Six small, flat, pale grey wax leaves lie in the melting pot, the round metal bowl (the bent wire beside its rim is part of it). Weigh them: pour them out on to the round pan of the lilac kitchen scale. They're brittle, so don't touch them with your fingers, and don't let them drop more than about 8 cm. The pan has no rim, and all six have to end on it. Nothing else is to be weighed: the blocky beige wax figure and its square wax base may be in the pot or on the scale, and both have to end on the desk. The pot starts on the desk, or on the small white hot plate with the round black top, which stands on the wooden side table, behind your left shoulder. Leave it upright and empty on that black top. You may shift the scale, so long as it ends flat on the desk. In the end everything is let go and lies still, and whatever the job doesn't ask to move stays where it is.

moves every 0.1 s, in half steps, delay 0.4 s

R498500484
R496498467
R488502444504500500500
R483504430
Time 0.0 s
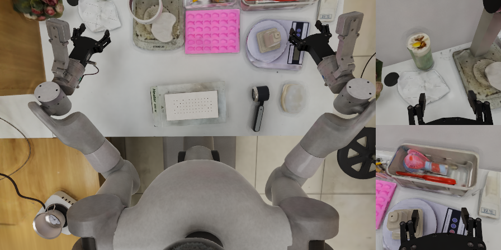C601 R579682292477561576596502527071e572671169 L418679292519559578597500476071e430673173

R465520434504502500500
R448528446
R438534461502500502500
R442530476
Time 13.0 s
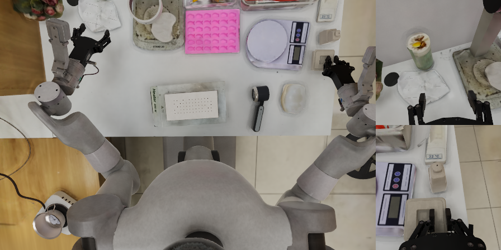C601 R614701270500571570600500499018e579666153 L418679292519559578597500476071e430673173

R499524506
R499506506
R499498506
R500498504502502500515
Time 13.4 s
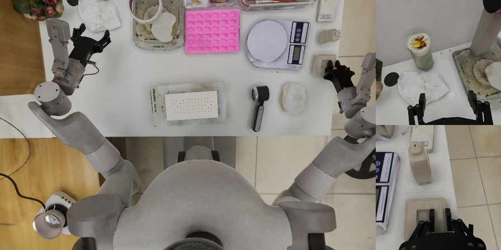C601 R619710268502571570600500497018e577666152 L418679292519559578597500476071e430673173

R500498504502502500515
R500496504500500500513
hold
hold
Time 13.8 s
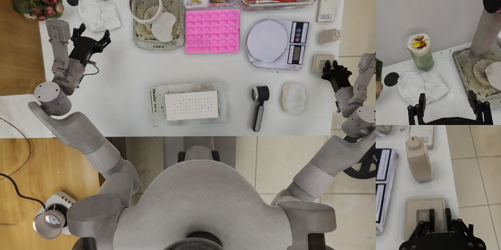C601 R619712268502571571600500497018e576667152 L418679292519559578597500476071e430673173

hold
hold
hold
hold
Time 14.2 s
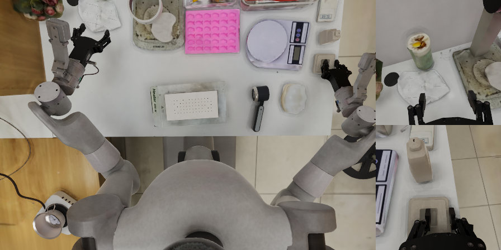C601 R619712268502571571600500497031e576667153 L418679292519559578597500476071e430673173

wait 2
R501478494 L488502485498496500500
R501458488 L475504471498494502500
R519436476502500500517 L450508440496488504500
R534426463502500500517 L432508420494484503500
R543428458500500498527 L416510400489478505500
R541434460500498498519 L411510392487476505500
R531452471500498498518 L408510387487474507500
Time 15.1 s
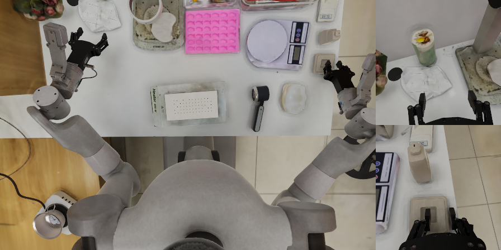C601 R620707267502571571600500496034e577666151 L414679287516560578598501479071e430672170

R522466480500500498509 L406508387487474509500
R507482491500498500505 L406506387487472509500
R500492498 L403504389489470509500
L403502391489470509500
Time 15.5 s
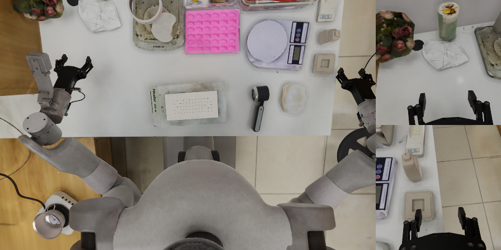C601 R627694259502570571600501496064e582662147 L397681268502566575600503494071e431670157

L403500393489470509500e503478452
L399498396491468509495e502480460
L393496396491466511495
L390494400493464513493
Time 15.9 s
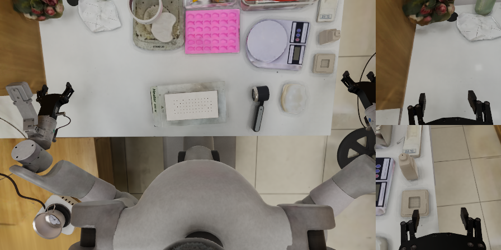C601 R629691257502571571600500496070e584661145 L378681246483571568599510514071e432667145

L390494404495462513500
L389492407496460514494
L387488409498458516500
L387486411500456516494
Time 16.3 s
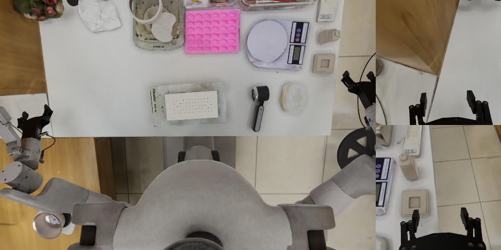C601 R629691257502571571600500497070e584661145 L357680225464573558592519535066e433664139

L389484411500456516500
L391478412502450518494
L393476408504446521495e486530593
L410474406508440521492e493530618
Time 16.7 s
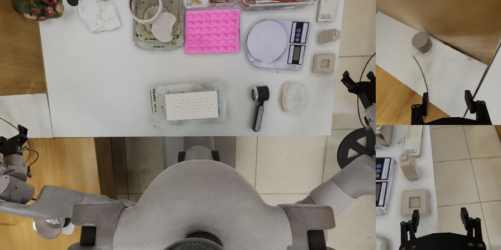C601 R629691257502571571600500497070e584661145 L334678206441569542576529559060e433666142

L422472403514434522494
L452476404518432522492
L476478407520432522495
L508488410522434520492
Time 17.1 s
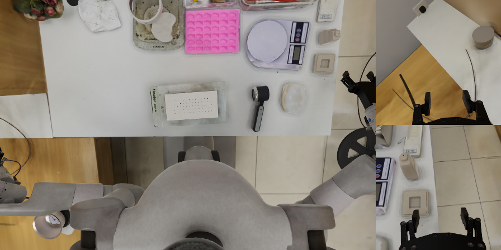C601 R629691257502571571600500497070e584661145 L312674186420559515544538581053e431670156

L528490410522434520495
L554498409524434521492e517458641
L572500411528434521494e512448630
L596510414530436517492
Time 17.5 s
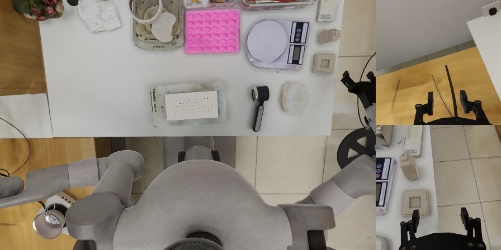C601 R629691257502570571600500497070e584661145 L303668164413544478493533594044e431671182

L608510417532438518495
L617518422534444516500
L621522427535448514500
L624528431535450512500
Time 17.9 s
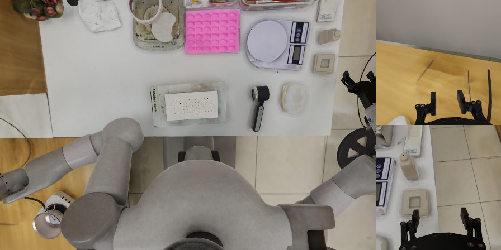C601 R629691257502570571600500497070e584661145 L314666144425537445445513583035e434664208

L624530435537450512500
L615532444537454510500e459440544
L604534453535460510500e450444533
L582530465529468507500
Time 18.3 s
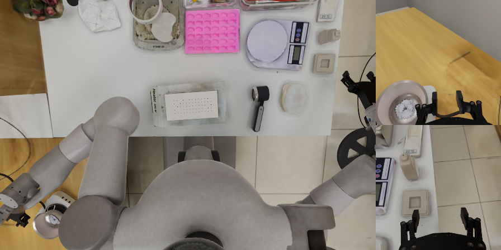C601 R629691257502570571600500497070e584661145 L338669128446545429417489555032e434653222

L568526471524474505500
L544518481518482504500
L532512487512486503500
L515506494506492503500
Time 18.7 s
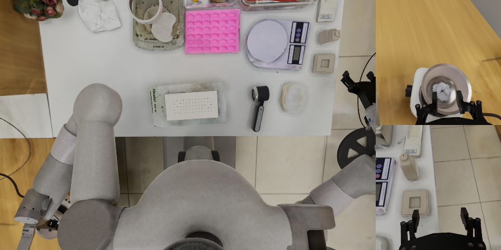C601 R629691257502570571600500497070e584661145 L359675117464560428407473524032e427643230

L506504499
hold
hold
hold
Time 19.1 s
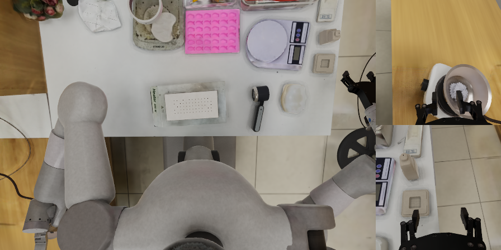C601 R629691257502570571600500497070e584661145 L367679114471567432406468510032e421639230

L493516491
L488532483
L481546476
L479554472
L482546478
L488532485
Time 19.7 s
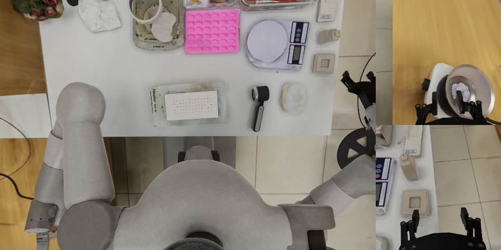C601 R629691257502570571600500497070e584661145 L367681113471567432406468508032e420640230

L493514491500502500468
L496504496500502500468
L498500498500500500480
L500500498500500500494
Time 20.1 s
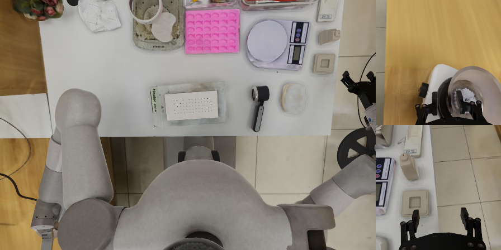C601 R629691257502570571600500497070e584661145 L364690109471567432406468508032e416643226

L500500498500500500494
L500500498500500500494
hold
hold
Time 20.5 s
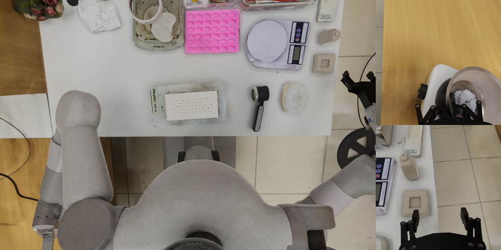C601 R629691257502570571600500497070e584661145 L363692108471567432406468509007e416644225

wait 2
L498476502
L498452502
L473416523501506506494
L453396545505510511494
L424398572506518515494
L410408587506524517494
L398428604506534515494
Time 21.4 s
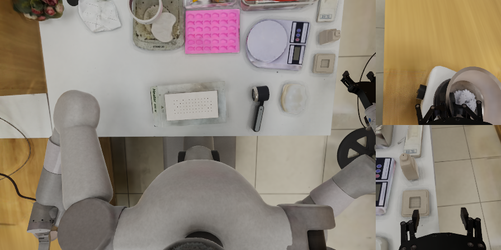C601 R629691257502570571600500497070e584661145 L362686109470568433406468510007e415642225

L396440607504538515494
L393458613501544512494
L391472619497548512494e524510505
L390494621489558513494
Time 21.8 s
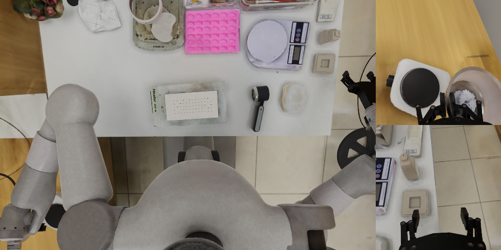C601 R629691257502570571600500497070e584661145 L347667123455567441411459521007e415637229

L394510621483566512494
L413530613477572512494
L426540609474574513494
L449552595473574511494e536602387
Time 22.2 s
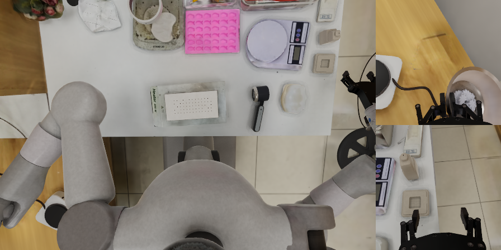C601 R629691257502570571600500497070e584661145 L325660146433562459426452548007e420639230

L466554589475576509494e528588370
L496554576475576505494
L514552572477578506494
L543546565476578499494
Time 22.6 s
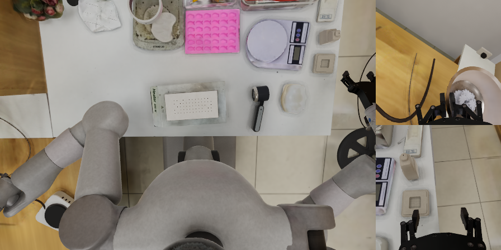C601 R629691257502570571600500497070e584661145 L307665170414550492467456583007e427657215

L564540557474576495494
L588528556473576493494
L607524556471576491494
L624514558471574491494
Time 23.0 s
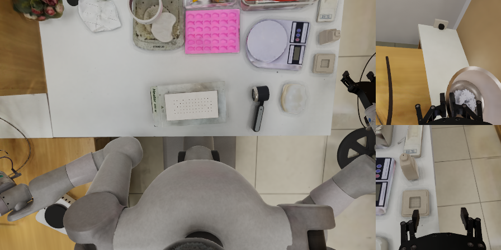C601 R629691257502570571600500497070e584661145 L307674188418546534520468593007e431671185

L634506561472572495494
L638500567478566498494
L639498571482562498494
L636492581490558499494e483458438
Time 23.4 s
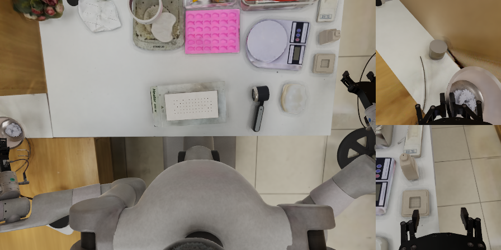C601 R629691257502570571600500497070e584661145 L326679201448558563566480573007e432670154

L634490585494554499494e475460451
L630492585496550498494
L631486593502548496494
L631482595509544495494
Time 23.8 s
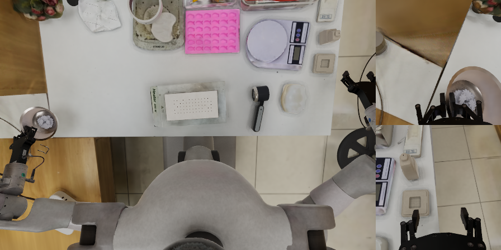C601 R629691257502570571600500497070e584661145 L354678216481568571591486538007e431662136

L630480597511542493494e458496516
L632478597511542493494e449494523
L629482590509542495494
L633480587511540493494
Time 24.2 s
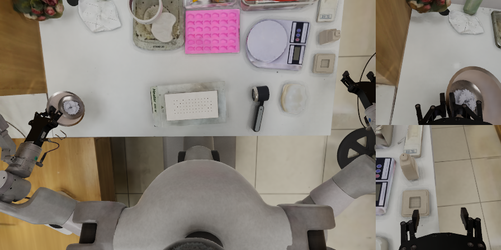C601 R629691257502570571600500497070e584661145 L380676233507569572599484505007e425658132

L636478585513538491494
L642476580513538493494
L645476574511538495494e466514575
L646478562510536497494e469510577
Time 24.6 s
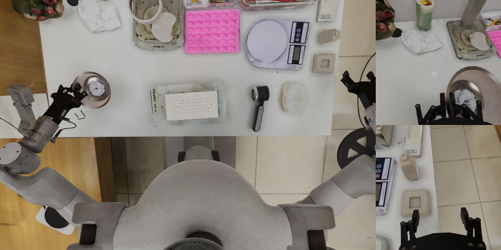C601 R629691257502570571600500497070e584661145 L406673252531563571595480476007e416658138

L649480552510536499494
L656480541512538503494
L655480537511538507494
L652484529513536509494
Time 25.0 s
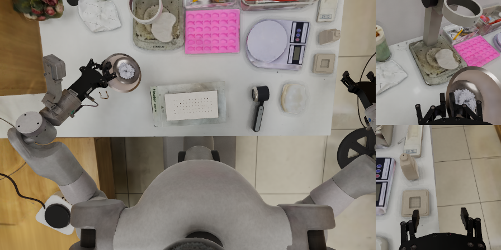C601 R629691257502570571600500497070e584661145 L434669267552556565584479451007e411662153

L644486526513532511494
L623488517513526509494
L603488515513522507494
L571492510509516507494
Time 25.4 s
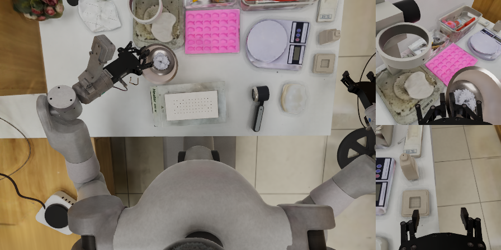C601 R629691257502570571600500497070e584661145 L464666275565554553570486430007e409664170

L549492507506512505494
L524494505504504502494
L510496503
L504496500
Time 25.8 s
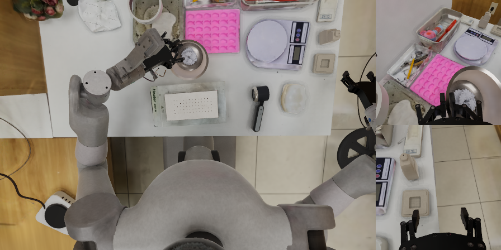C601 R629691257502570571600500497070e584661145 L486665278570555546557496418007e411665184

L506496501
L506496501
L504496500
L502496500
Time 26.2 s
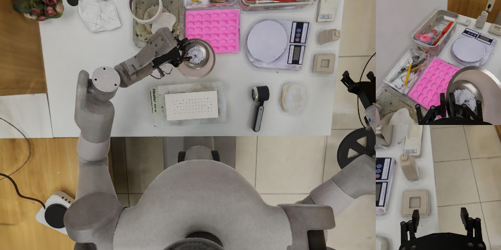C601 R629691257502570571600500497070e584661145 L490665279570556545555499416007e412665188

hold
hold
hold
hold
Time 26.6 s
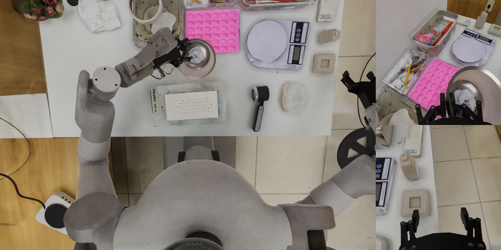C601 R629691257502570571600500497070e584661145 L491665279570555545555499416007e412665188

L518502504504504504494
L535502508507508507494
L571504516515512514494
L594508524522516520494
L624508526529522525494
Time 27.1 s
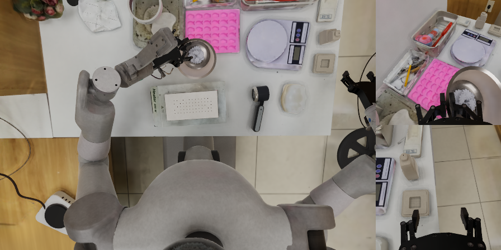C601 R629691257502570571600500497070e584661145 L491665279570556545554500416007e413665189

L635510531533524530494
L644512526541530529494
L642514529547534527494
L638524525550540522494
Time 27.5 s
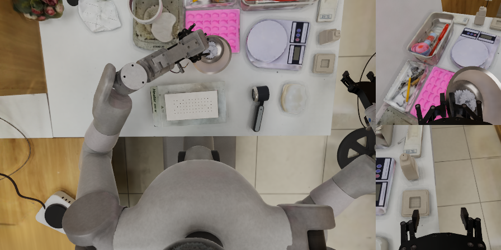C601 R629691257502570571600500497070e584661145 L506666283567558547546517413007e418663199

L636524527552542518494
L620532523547540511494
L614528520542538505494
L593530518536534504494
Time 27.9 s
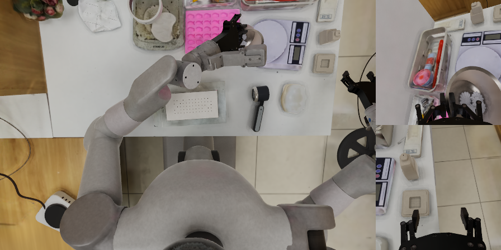C601 R629691257502570571600500497070e584661145 L535669289566555550520551417007e429659214

L581526513532532505494
L548522503533526512494
L523516492534520518494
L504516482534514522494
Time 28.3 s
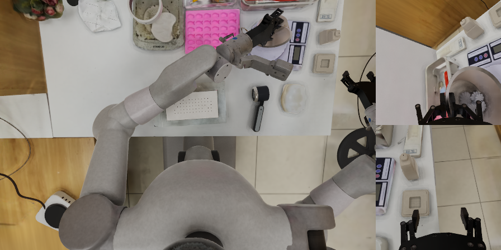C601 R629691257502570571600500497070e584661145 L559674294578543546495577437007e440655222

L494516479536512524494
L492514479536510522494e478480518
L492512481534508520494e480480518
L494508483530504517494
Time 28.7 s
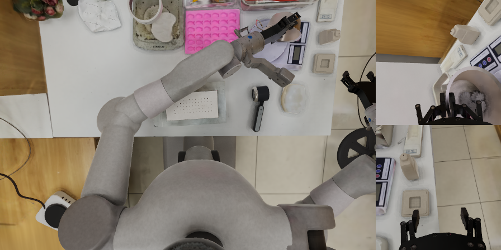C601 R629691257502570571600500497070e584661145 L569677293581540542477589460007e446651227

L494508485527502515494
L494506485525498513494
L491508487525494513494
L496508485523492511494
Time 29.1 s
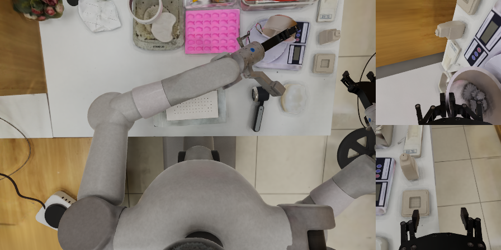C601 R629691257502570571600500497070e584661145 L568680289578541547462591484007e443648229

L498510484521490508494
L502508482521488506494
L504510482521488508494
L504510484521490506494
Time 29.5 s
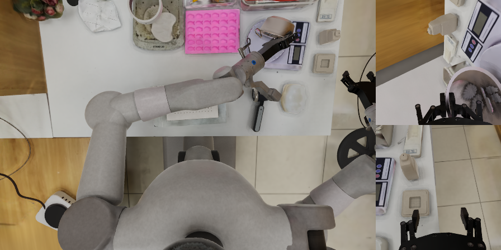C601 R629691257502570571600500497070e584661145 L567681286573538557454589500007e442647229

L503510488521490506494
L501504494520494504494
L504492496518498500494
L500482504512500499494
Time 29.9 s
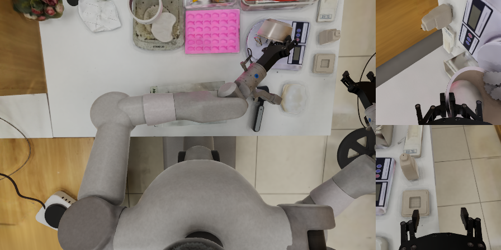C601 R629691257502570571600500497070e584661145 L567681284566531569449585511007e446648228

L500476502506500501494
L499470506
L497472508e496500500
L497482506e496504496
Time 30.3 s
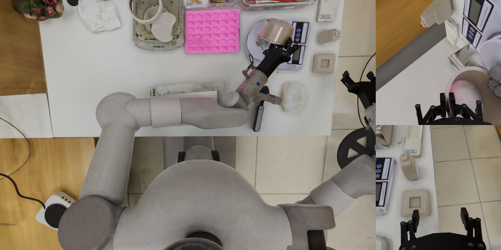C601 R629691257502570571600500497070e584661145 L567681283563523575447582520007e449649228

L496498504
L496504504
L496504504
L496504504
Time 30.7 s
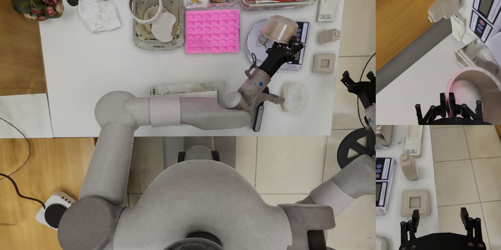C601 R629691257502570571600500497070e584661145 L568675283563521575447582522007e449648229

L496504504
L496502504
L498502502
hold
